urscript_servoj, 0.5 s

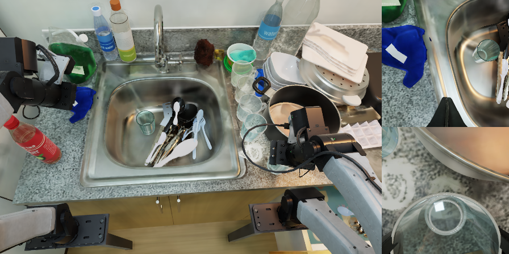R joints 2 45 30 -57 5 14, 159 -319 81, 30 -8 -95, -21 -98 1, 74. L joints 0 73 62 -46 8 12, 327 285 198, 55 -15 -82, -25 -97 1, 0. Camera -87 5 733, 48 -7 -87, -7 -100 4
servoj([0.0374, 0.7870, 0.5196, -0.9985, 0.0895, 0.2380]) # right
rq_move(63) # right
servoj([-0.0015, 1.2751, 1.0907, -0.8052, 0.1469, 0.2079]) # left
rq_move(255) # left

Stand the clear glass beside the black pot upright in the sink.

servoj([0.6125, 0.9719, 0.7592, -1.0465, 0.2083, 0.5698]) # right
rq_move(115) # right
